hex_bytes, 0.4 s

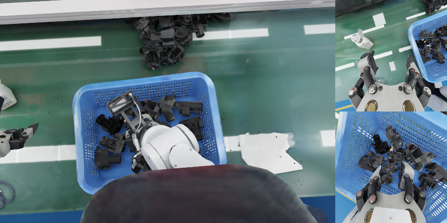R -83 886 171, -37 86 35, 81 11 58, 46. L -363 788 168, 15 75 65, 97 0 -23, 82. Camera 1004, 0 97 24, 100 0 0

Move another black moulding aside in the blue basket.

7CE7E48907C27C283E9F88008008008008008004EF
